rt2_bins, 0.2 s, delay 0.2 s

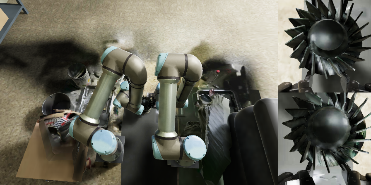R 433 -51 108, 0 14 -99, 100 -2 -1, 52. L 435 94 107, 0 -27 -96, -100 0 0, 53. Camera -141 38 1413, 46 3 -89, 6 -100 0

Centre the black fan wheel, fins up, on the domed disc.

0 128 128 124 128 128 128 101 128 128 124 128 128 128 102
